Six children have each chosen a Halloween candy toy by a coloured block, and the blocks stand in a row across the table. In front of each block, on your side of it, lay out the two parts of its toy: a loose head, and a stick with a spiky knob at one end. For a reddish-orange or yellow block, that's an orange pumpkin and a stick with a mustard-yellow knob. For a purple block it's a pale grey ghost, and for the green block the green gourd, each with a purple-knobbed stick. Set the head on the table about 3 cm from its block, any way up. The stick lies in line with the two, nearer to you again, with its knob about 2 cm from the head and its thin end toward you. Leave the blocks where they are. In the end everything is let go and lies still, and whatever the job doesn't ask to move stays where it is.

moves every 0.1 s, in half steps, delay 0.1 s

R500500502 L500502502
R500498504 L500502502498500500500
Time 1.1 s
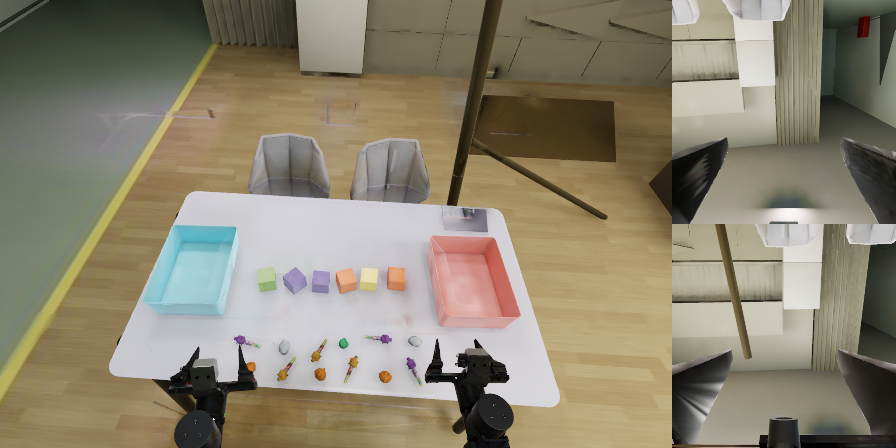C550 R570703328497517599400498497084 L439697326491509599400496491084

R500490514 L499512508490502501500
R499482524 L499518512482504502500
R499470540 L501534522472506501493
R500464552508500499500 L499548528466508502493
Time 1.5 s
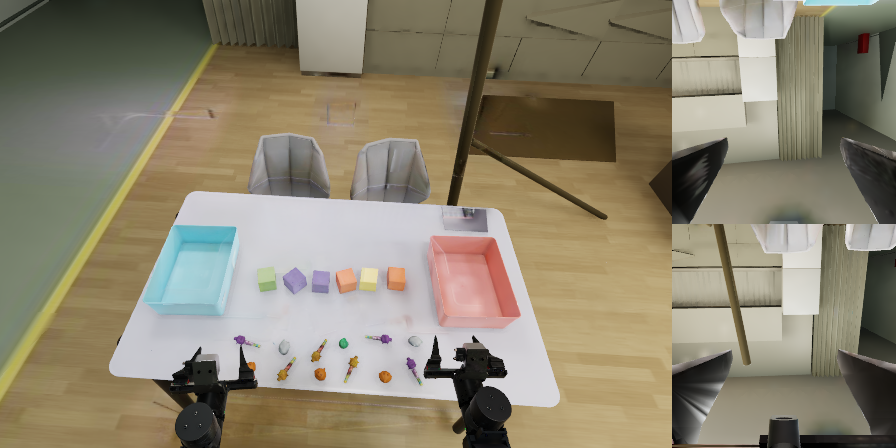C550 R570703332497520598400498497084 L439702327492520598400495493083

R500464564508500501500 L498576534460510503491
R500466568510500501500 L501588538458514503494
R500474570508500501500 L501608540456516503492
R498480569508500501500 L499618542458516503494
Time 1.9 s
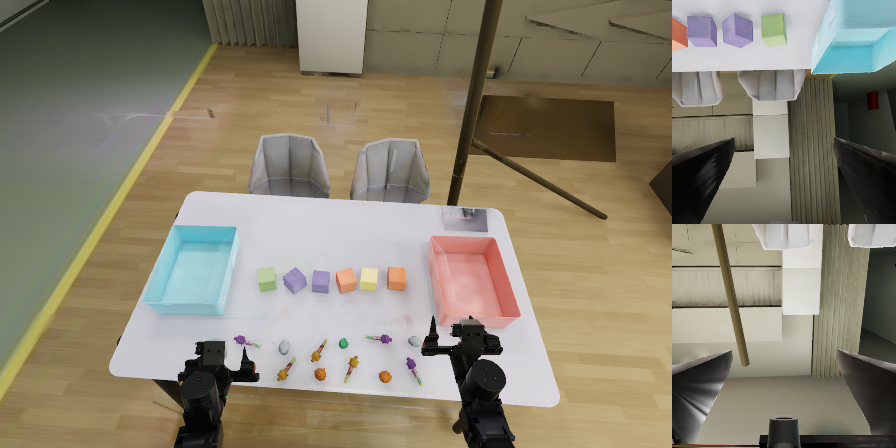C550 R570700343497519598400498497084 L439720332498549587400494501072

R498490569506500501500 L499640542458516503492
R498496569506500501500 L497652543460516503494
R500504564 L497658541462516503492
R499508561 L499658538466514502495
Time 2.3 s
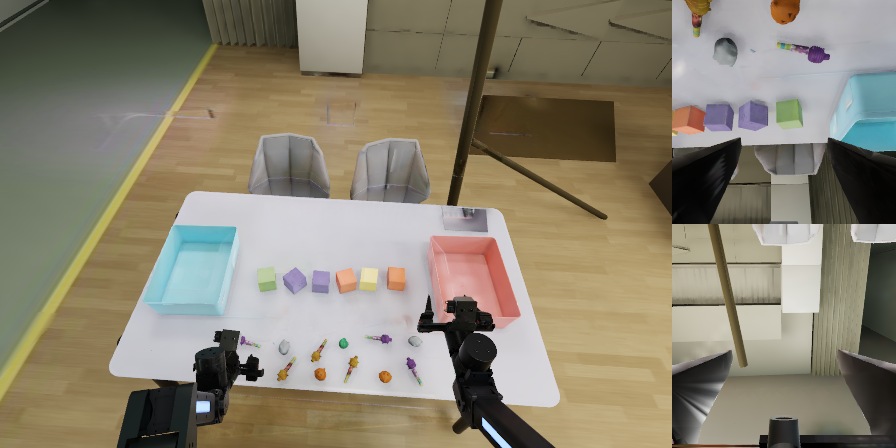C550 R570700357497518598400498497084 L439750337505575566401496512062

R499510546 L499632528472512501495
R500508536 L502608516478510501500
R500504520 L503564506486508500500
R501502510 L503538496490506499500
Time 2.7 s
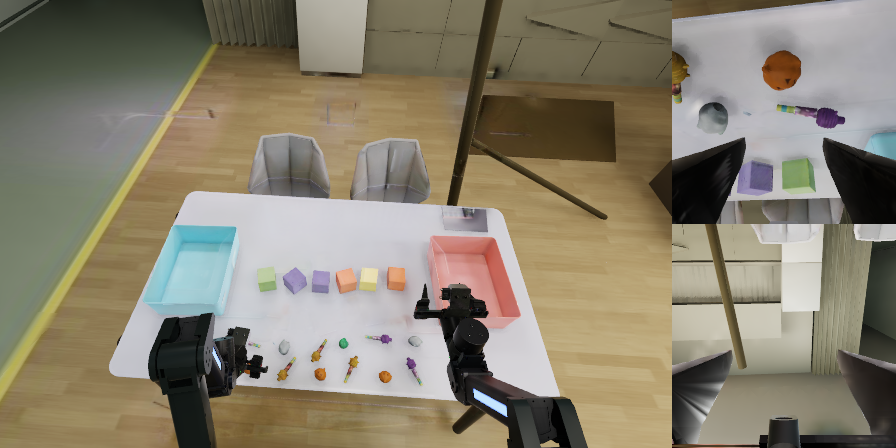C550 R570703365497517598400499497084 L438773343508585552402498518057

R500502504 L503516494496504498500
L505512489
L505508489
L503508492
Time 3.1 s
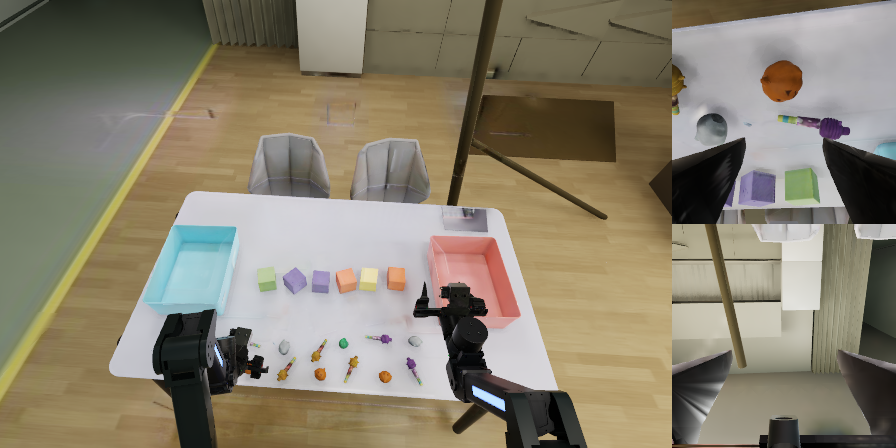C550 R570703366497516599400499497084 L438776343509586550402498520057

L503508492
L503508490
L501504494
hold
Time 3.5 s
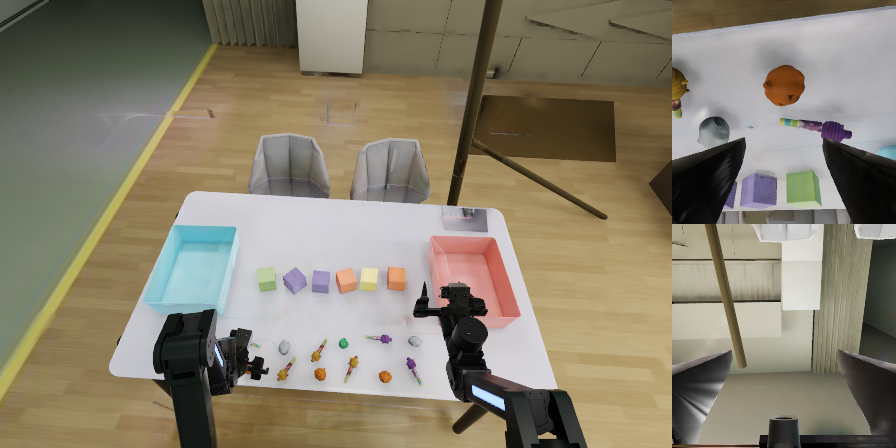C550 R570703366497516599400498497084 L438776342509586549402499520057

hold
L500502496
hold
hold
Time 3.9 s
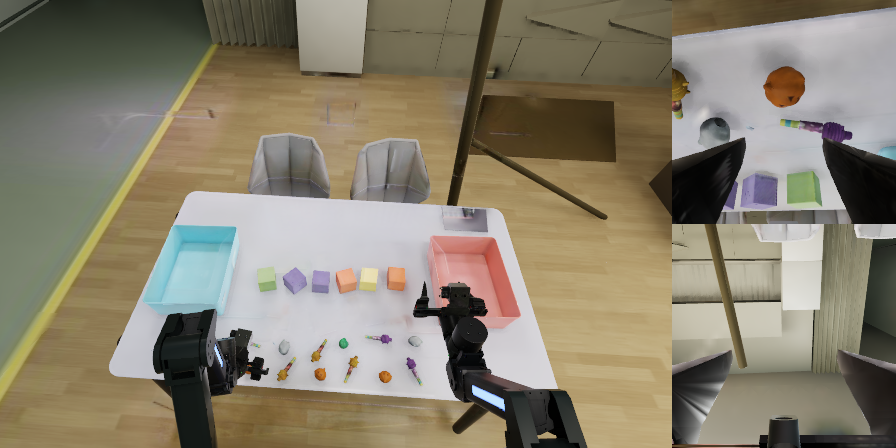C550 R569703366497516599400498497084 L438776342509587549402499520057

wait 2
L500508500
L500516502
L498538502
L498556504
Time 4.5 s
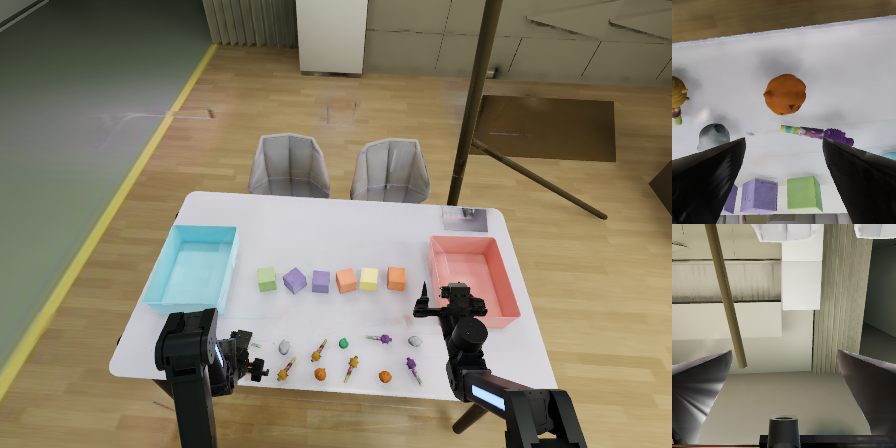C550 R569703366497516599400498497084 L438779342510587549402499520057

L498556504
L499546506
L499526506
L500514504
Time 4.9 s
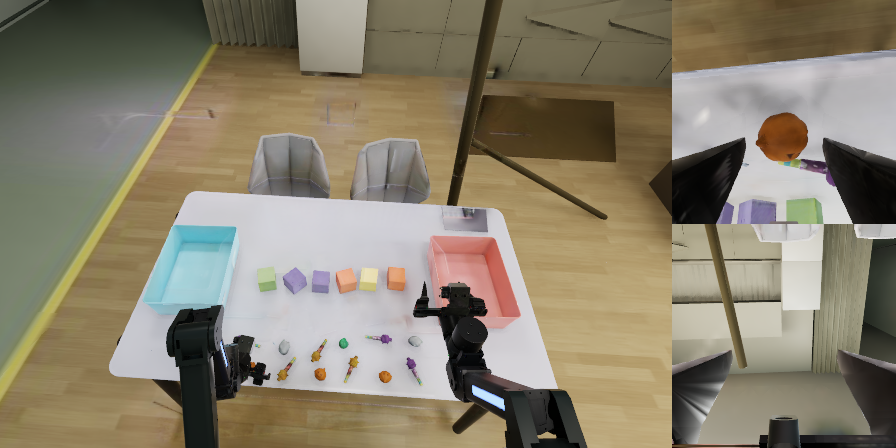C550 R569703366497516599400498497084 L438789342510587549402499520057

L500506502500498502460
L500502500500498502460
L500500498500498500460
L500500498500498500472
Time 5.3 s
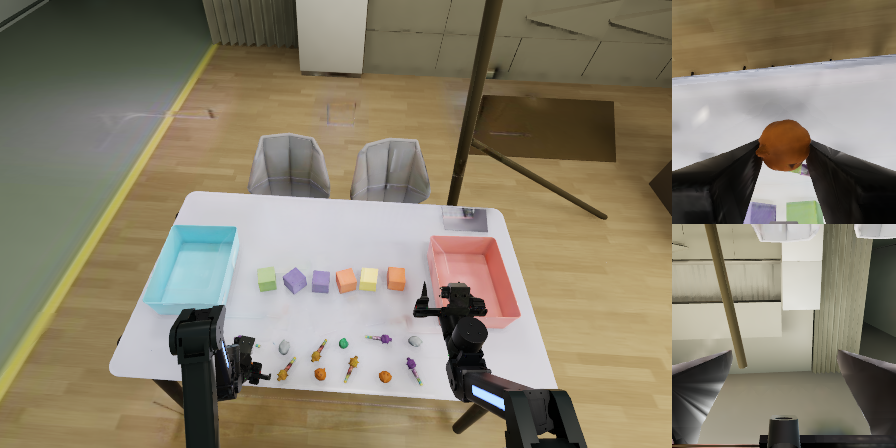C550 R569703366497516599400498497084 L438790343509587549402499520029

L500500500500500500472
L500500500500500500472
L500494500
L500490498
L498466500
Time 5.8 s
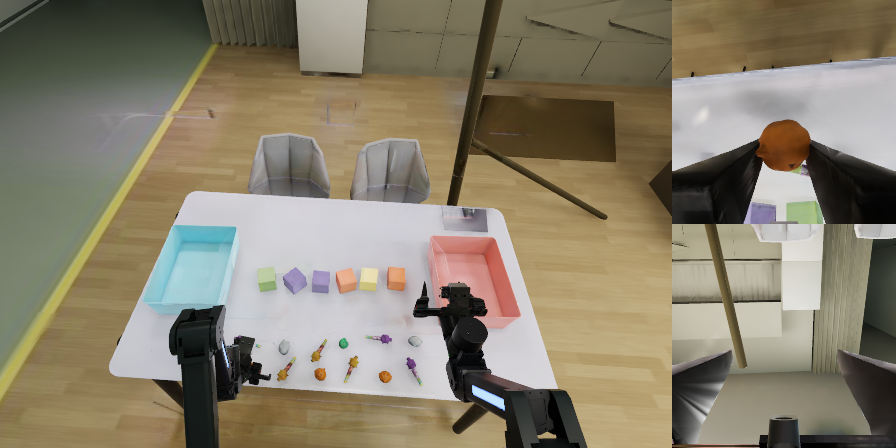C550 R569703366497516599400498497084 L438790342509587549402499520029

L498446502
L498442502
L502448498
L502470496
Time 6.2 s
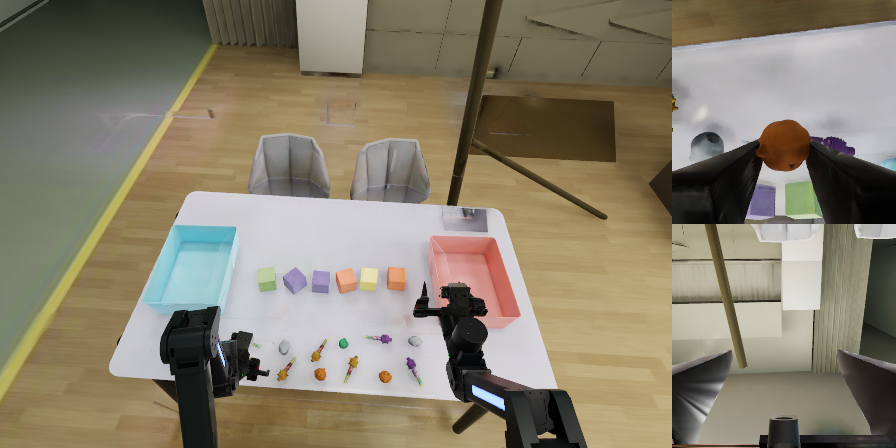C550 R570703366497516599400498497084 L438781343509586550402499520029

L502488498
hold
hold
hold
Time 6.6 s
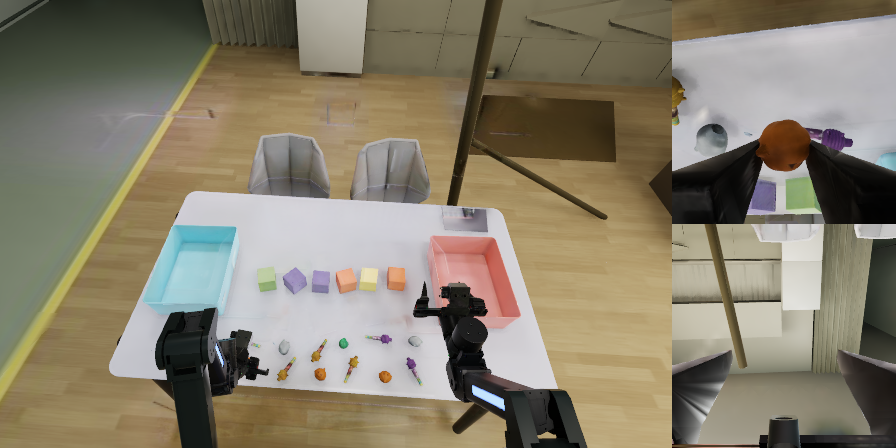C550 R570703366497516599400498497084 L438779342509587549402499520029

hold
hold
hold
hold
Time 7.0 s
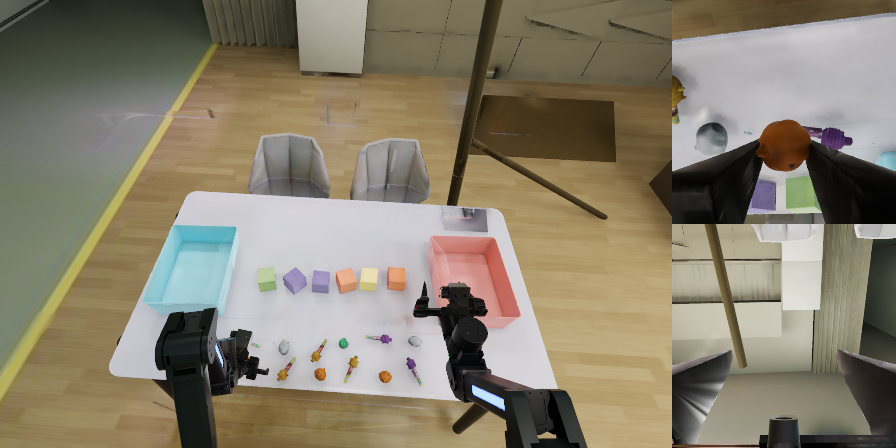C550 R570703366497516599400498497084 L438778342509587549402499520029

L504498502
L507500505
L529500521
L546502535
L579502553
L596506565
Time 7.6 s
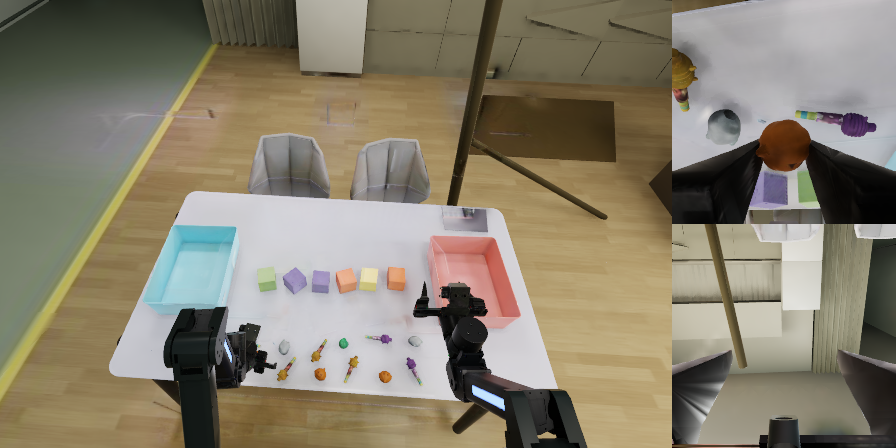C550 R570703366497516599400498497084 L444777347510586550402499522029

L616506577
L619508583496494500490
L619508585496494500490
L617510583496494502490
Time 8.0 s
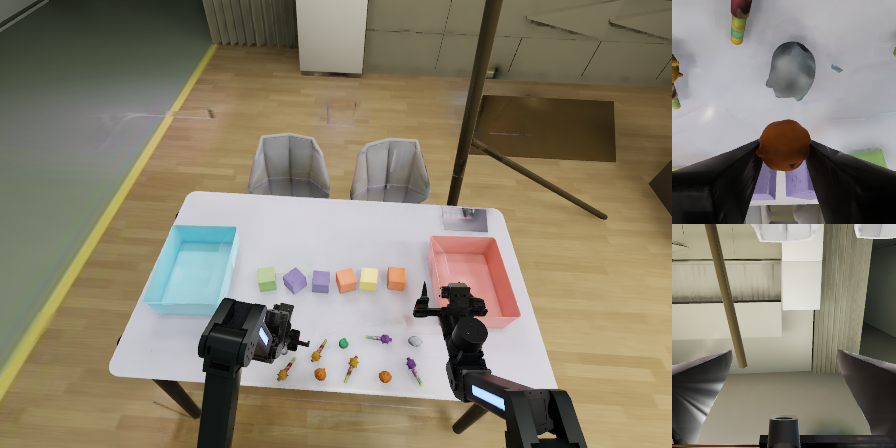C550 R570703366497516599400498497084 L466777363512586550403499524029

L616512581496494502490
L616512581494496503490
L612512579494496503490
L610512580497496504490
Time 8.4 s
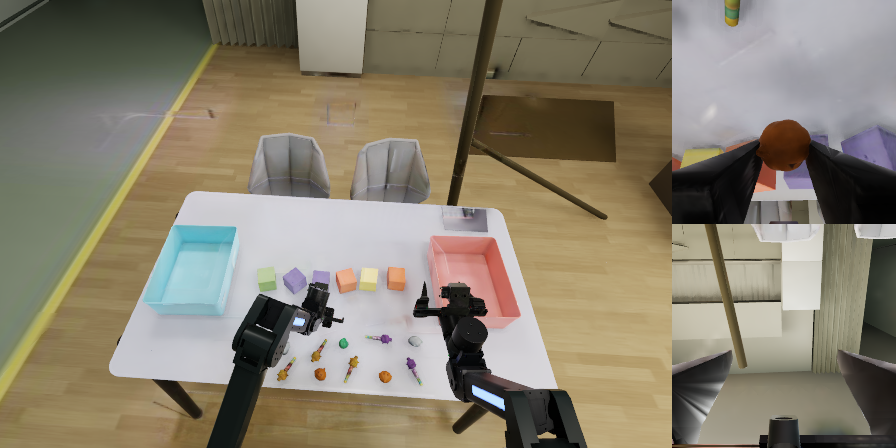C550 R570703366497516599400498497084 L494777383513586550403500524029

L592518566495496505490
L577522551495496505490
L542540531495496505490
L522554517495496505490
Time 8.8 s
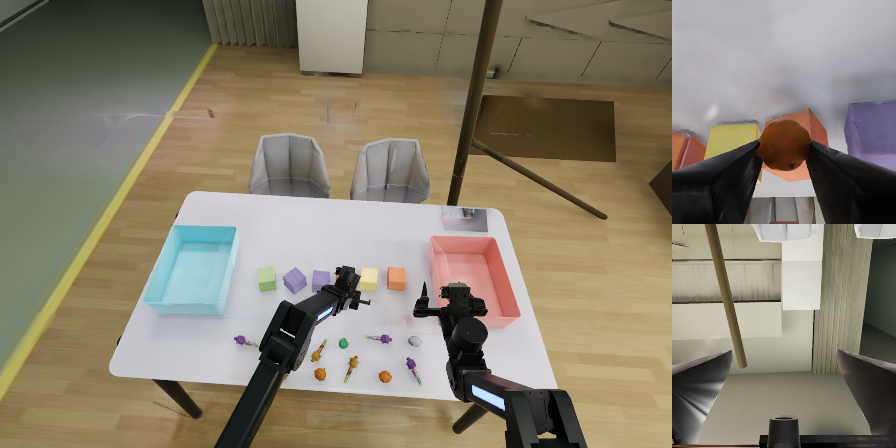C550 R570703366497516599400498497084 L514778397513586550403501524029

L502562504497496504490
L494560499498496504490
L494540501
L497522504
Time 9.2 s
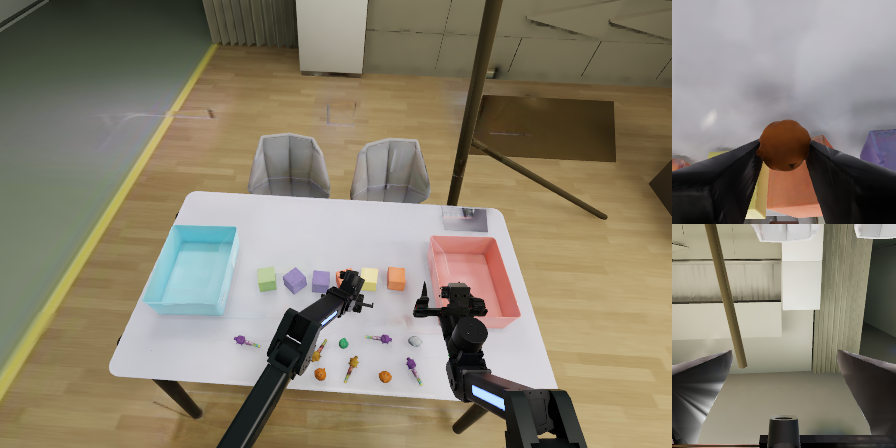C550 R570703366497516599400498497084 L516788397512587547403500524029

L497510506502496502521
L497508506502496502521
L494510501500496502518
L494512499
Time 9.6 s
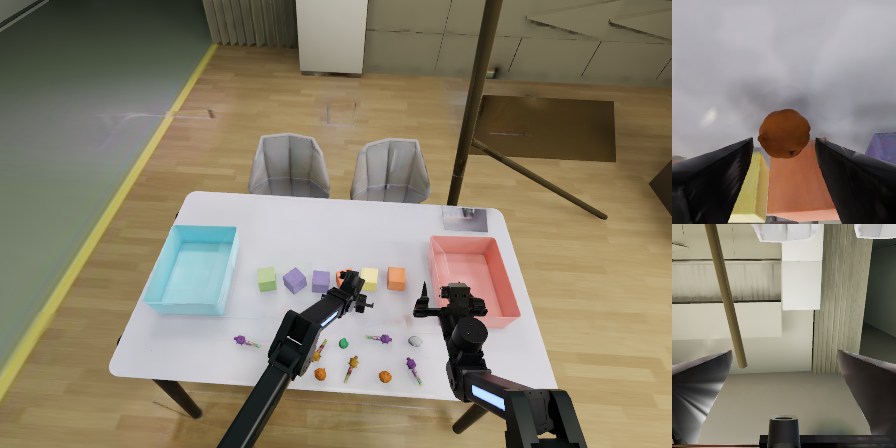C550 R570703366497516599400498497084 L516788398512587548403500524047

L494512499
L494512499
L496508498
L498504500
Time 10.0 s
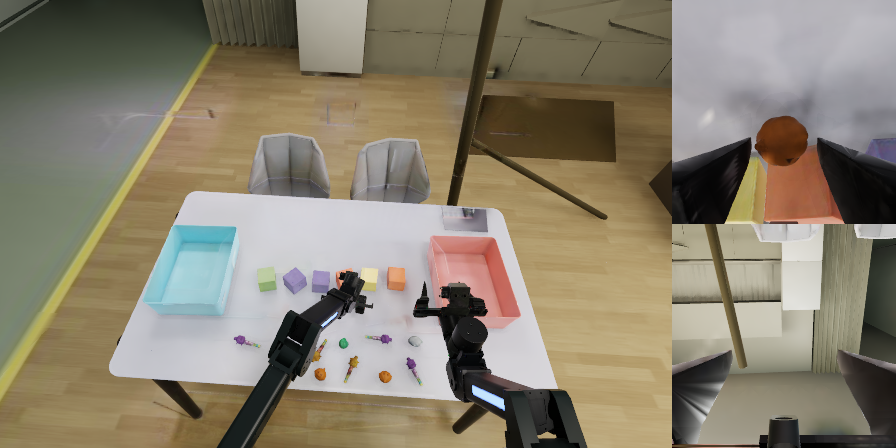C550 R570703366497516599400498497084 L516790398511587548403500523048

hold
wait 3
L500494500
L500486500
L502462498500504502500
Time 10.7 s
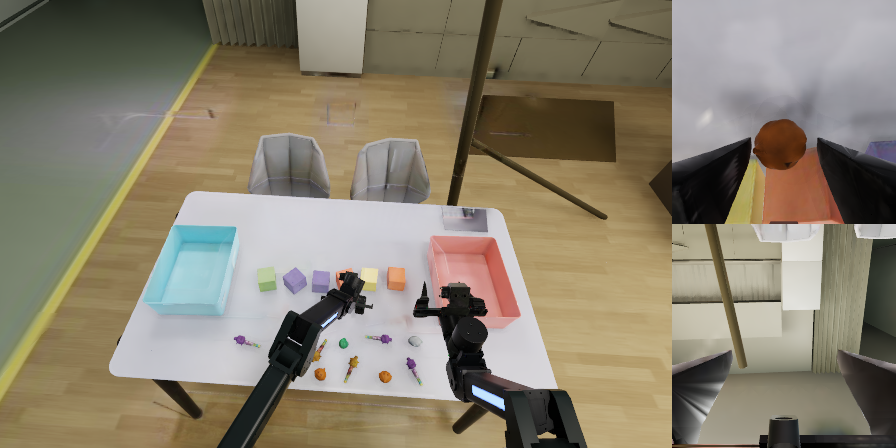C550 R570703366497516599400498497084 L515790397510587548403499522048

L506436497500508502500
L520432485497526506500
L531446470493544509500
L545474438486574514500
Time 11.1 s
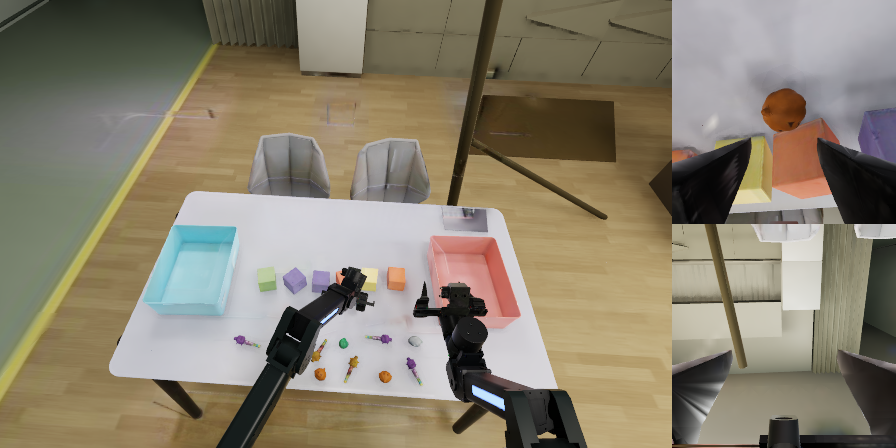C550 R570703366497516599400498497084 L517781396512588546405496531048

L557490419482596516500
L567490407485616512494
L571486401487626508494
L569482405494622499493
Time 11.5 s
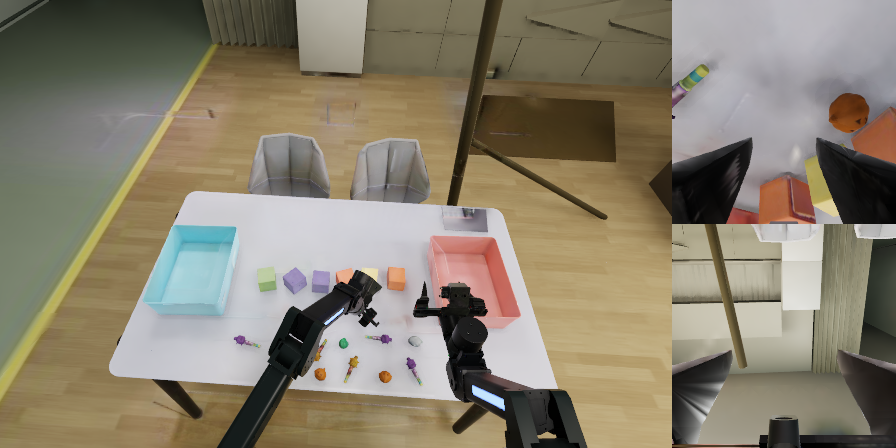C550 R570703366497516599400498497084 L525780381526593525439496579045

L566486408497618492500
L549494422497594488500
L539492439499574488500
L521496459497546490500
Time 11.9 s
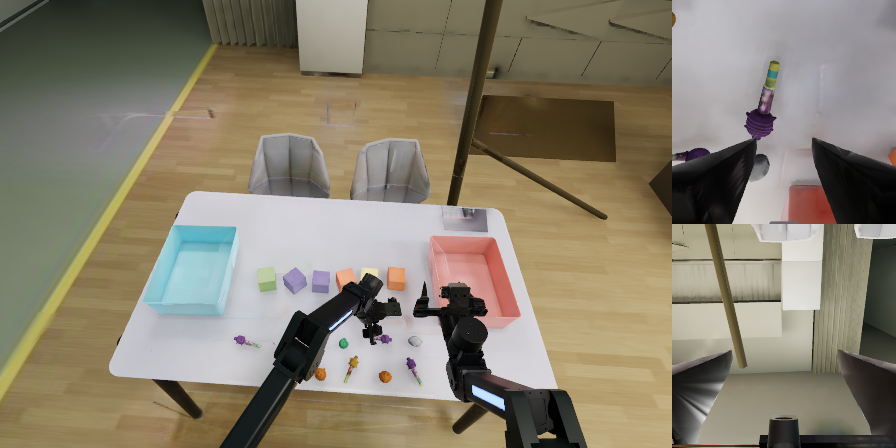C550 R570703366497516599400498497084 L535777367539592503499498600040

L511498473497526494500
L506498483495512495500
L503498488496506497500
L505496489496504497500
